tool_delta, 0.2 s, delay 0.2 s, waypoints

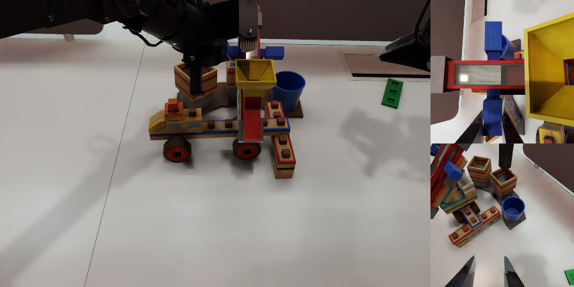R 269 302 466, -64 62 45, 58 2 81, 26. L 20 328 496, 55 68 49, 0 58 -81, 16. Camera 533, 2 74 68, 100 -2 0

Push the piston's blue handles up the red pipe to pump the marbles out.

R500500500500498501501 L501496498502500500484
